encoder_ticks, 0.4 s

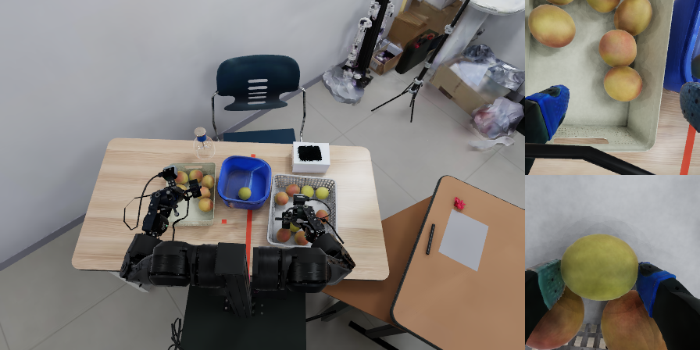R joints 18 34 -39 76 49 -22 -58, 278 -180 36, 19 5 -98, -1 -100 -5, 47. L joints -10 -39 8 98 -55 25 60, 341 227 172, 57 -13 -81, 20 -94 28, 79. Camera -185 -45 1231, 49 0 -87, 3 -100 2
2252,2435,1599,2914,2605,1792,1386,47,1938,1599,2144,3168,1422,2328,2730,79

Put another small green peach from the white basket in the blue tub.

2284,2506,1665,3149,2571,1712,1171,40,2036,1546,2149,3262,1528,2270,2593,80
